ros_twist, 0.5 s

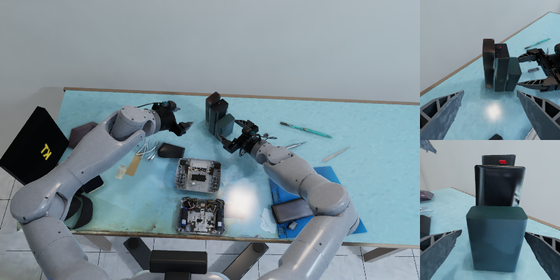R 613 -118 74, 69 67 -26, 70 -72 -1, 82. L 587 35 178, 54 -58 -61, -72 -69 0, 71. Camera -42 -47 1185, 48 -1 -88, 3 -100 2

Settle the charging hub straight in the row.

right_twist: {linear: {x: -0.094, y: -0.089, z: 0.081}, angular: {x: 0.00, y: 0.00, z: 0.00}}
right_gripper: {position: 0.083}
left_twist: {linear: {x: 0.000, y: 0.000, z: 0.000}, angular: {x: 0.00, y: 0.00, z: 0.00}}
left_gripper: {position: 0.071}
